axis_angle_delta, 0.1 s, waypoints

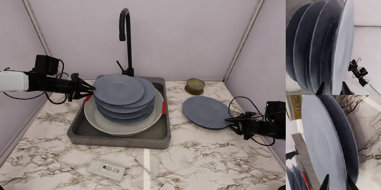R 342 -400 53, 70 39 -61, -53 -29 -80, 23. L 415 222 171, 40 -78 -48, 19 -44 88, 24. Camera -79 1 563, 77 -1 -64, 0 -100 2

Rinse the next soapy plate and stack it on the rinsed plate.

right position: -3.3 -1.2 0.9; rotation: -0.46 0.89 0.06 7.6; gripper: 2.4
left position: 0.5 -0.4 0.2; rotation: -0.37 -0.87 -0.32 0.6; gripper: 2.4
